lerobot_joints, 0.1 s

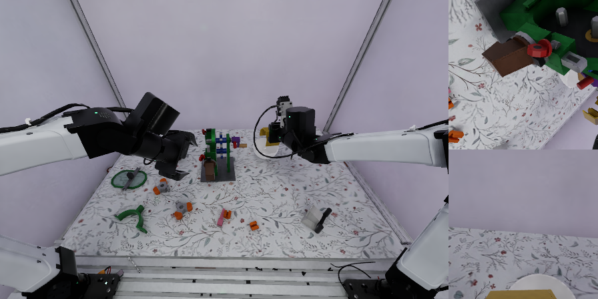R joints 32 100 64 19 22 7, 477 -172 224, 94 17 -31, 17 -99 -2, 23. L joints -49 83 75 -42 -7 -112, 279 118 245, 50 -39 -77, 74 -28 62, 82. Camera -74 2 598, 74 3 -67, 2 -100 -2
{"right_j1.pos": 32.4, "right_j2.pos": 100.4, "right_j3.pos": 64.0, "right_j4.pos": 19.1, "right_j5.pos": 21.7, "right_j6.pos": 7.4, "right_grip.pos": 25, "left_j1.pos": -49.1, "left_j2.pos": 83.1, "left_j3.pos": 75.0, "left_j4.pos": -42.0, "left_j5.pos": -7.4, "left_j6.pos": -111.5, "left_grip.pos": 87}

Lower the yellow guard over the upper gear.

{"right_j1.pos": 40.8, "right_j2.pos": 103.2, "right_j3.pos": 76.8, "right_j4.pos": 8.1, "right_j5.pos": 35.1, "right_j6.pos": 11.4, "right_grip.pos": 0, "left_j1.pos": -49.1, "left_j2.pos": 83.1, "left_j3.pos": 75.0, "left_j4.pos": -42.0, "left_j5.pos": -7.4, "left_j6.pos": -111.5, "left_grip.pos": 87}
